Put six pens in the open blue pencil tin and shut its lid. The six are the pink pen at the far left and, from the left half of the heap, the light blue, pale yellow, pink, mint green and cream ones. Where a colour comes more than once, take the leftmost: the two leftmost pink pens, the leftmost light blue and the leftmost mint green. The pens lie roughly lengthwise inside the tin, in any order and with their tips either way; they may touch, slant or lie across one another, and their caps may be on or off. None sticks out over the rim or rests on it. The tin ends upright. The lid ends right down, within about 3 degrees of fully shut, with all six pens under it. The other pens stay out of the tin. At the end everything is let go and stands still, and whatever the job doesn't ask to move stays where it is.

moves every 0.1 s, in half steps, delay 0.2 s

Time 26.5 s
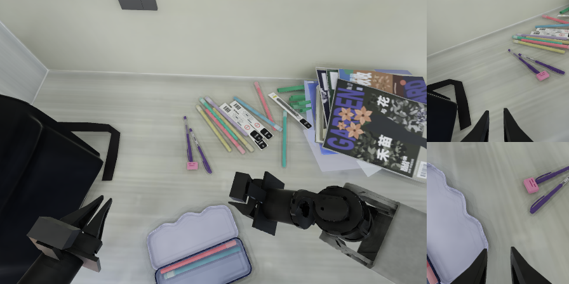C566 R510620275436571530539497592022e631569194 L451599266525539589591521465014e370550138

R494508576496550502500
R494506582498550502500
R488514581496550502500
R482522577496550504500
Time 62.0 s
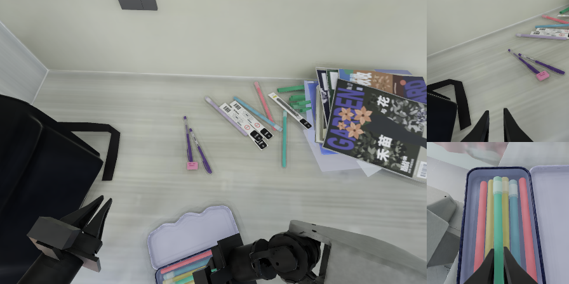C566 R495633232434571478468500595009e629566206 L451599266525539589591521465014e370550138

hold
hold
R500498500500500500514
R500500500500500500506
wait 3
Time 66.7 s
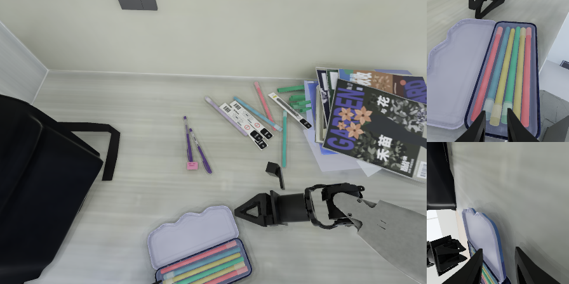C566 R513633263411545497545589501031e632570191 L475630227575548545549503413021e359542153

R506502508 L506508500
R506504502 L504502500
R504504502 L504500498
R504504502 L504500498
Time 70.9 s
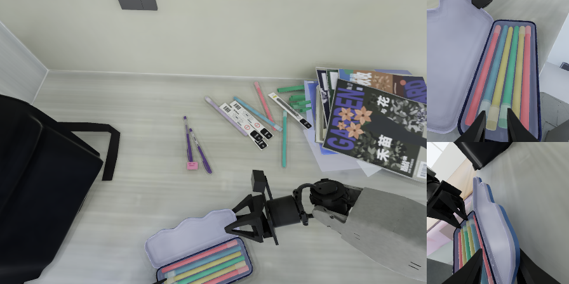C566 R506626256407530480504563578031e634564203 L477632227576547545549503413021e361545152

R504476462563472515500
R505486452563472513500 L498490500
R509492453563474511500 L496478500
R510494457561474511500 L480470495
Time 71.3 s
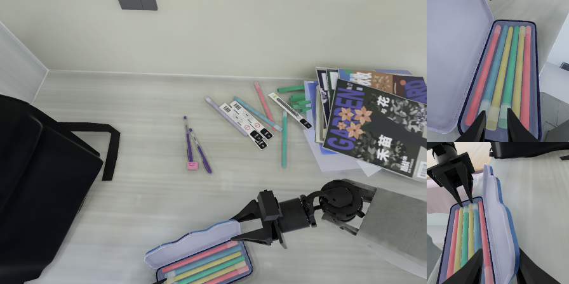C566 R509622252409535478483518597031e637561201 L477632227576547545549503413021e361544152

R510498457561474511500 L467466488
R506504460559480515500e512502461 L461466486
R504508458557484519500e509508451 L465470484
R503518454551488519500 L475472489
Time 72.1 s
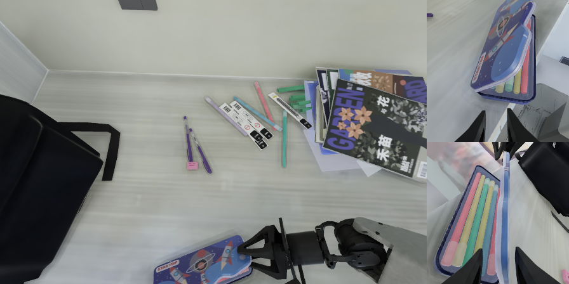C566 R514626240406533490468429563031e643559188 L465628220575551543549502413021e352529160

R505512476548492505500 L509482510
R511506479546494503500 L510484505
R513502485540496502500 L510484505
R518500491528496500500 L506488506e497496512
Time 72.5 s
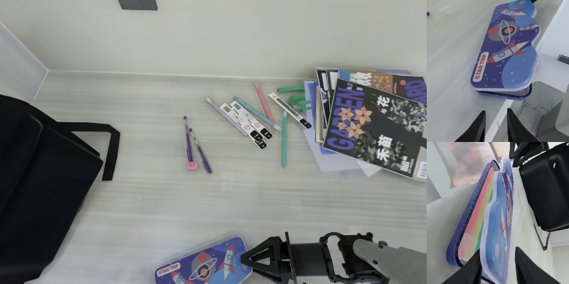C566 R516628237405530496471410533031e643559182 L465627222575550543549503413021e352527162

R522500497518496499500 L504494504e497496514
R528496504508498500500 L500496504
R535494510
R541488516
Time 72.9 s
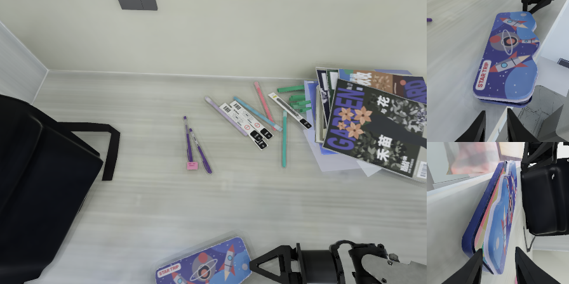C566 R521628236404529499471406518031e646556179 L466626223576548544549503413021e352527163

R547484519
R543478522
R537478520
R521484511
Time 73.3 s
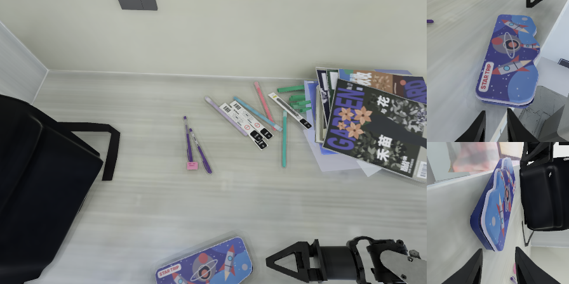C566 R530625239405530499471406518031e649551179 L466626223576548544549503413021e351527163

R510488505
R500492504
R494492502e503496510
R490494503e501498510
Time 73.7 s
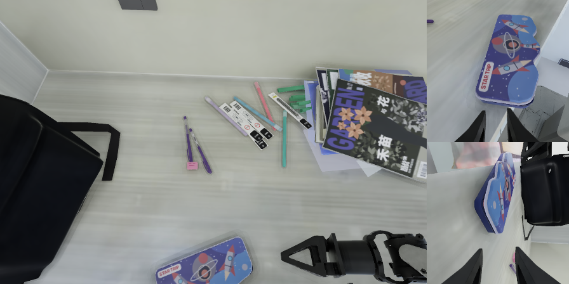C566 R535624240405531499469407518031e652548178 L466626223576548544549503413021e351527163

R490492505
R492496504
R492496504
R494498502
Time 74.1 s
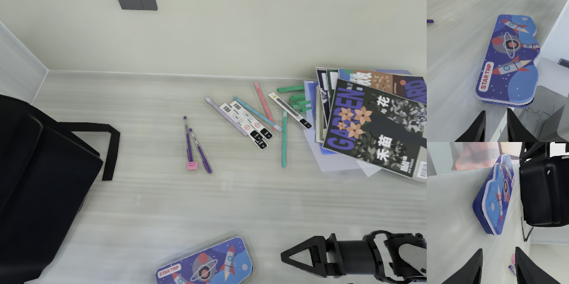C566 R534623240405530498470406518031e652547179 L466626223576548544549503413021e351527163

R496498500
hold
hold
hold
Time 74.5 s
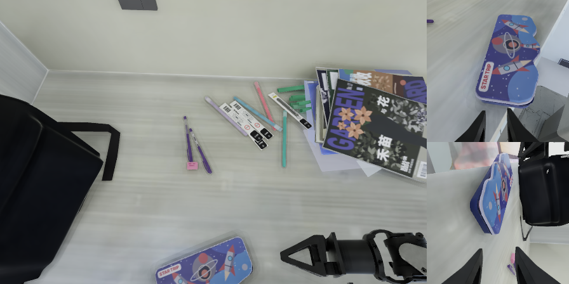C566 R534623240405530498470406518031e652547179 L466626223576548544549503413021e351527163

hold
hold
hold
hold
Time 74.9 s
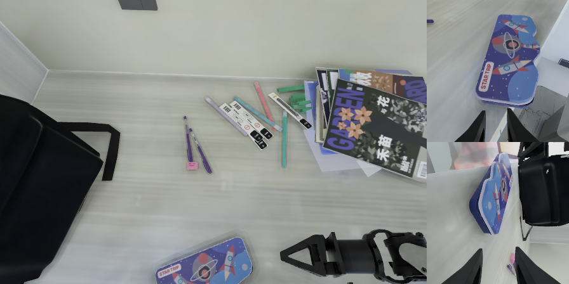C566 R534623241405530498470406518031e652547180 L466626223576548544549503413021e351527163

hold
hold
hold
hold
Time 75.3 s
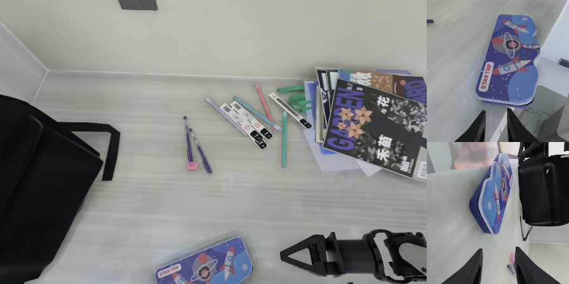C566 R534623241405530498470406518031e652547180 L466626223576548544549503413021e351527163

hold
hold
hold
hold
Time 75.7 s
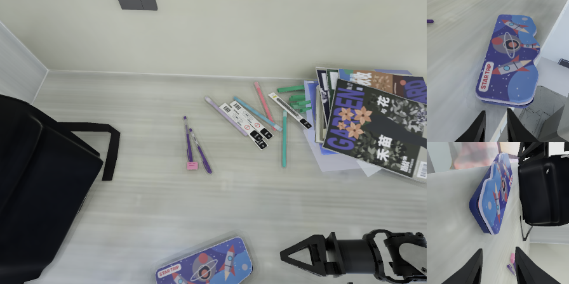C566 R534623241405530498470406518031e652547180 L466626223576548544549503413021e351527163

done
